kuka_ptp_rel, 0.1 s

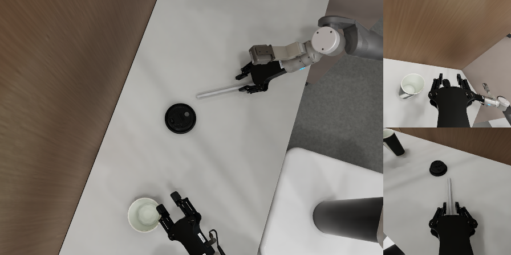R joints 5 42 -10 -107 29 50 20, 488 -232 43, 65 38 -66, 51 -86 0, 28. L joints -12 21 2 -103 -66 39 -6, 567 143 219, 80 -60 -7, -43 -65 63, 47. Camera 517 133 1058, 6 -19 -98, -95 -30 0

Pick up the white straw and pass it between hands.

R: GRIP(27.4)
L: PTP_REL {A1 -0.03, A2 -0.79, A3 -0.15, A4 -0.31, A5 -0.66, A6 0.28, A7 0.98}
L: GRIP(46.7)
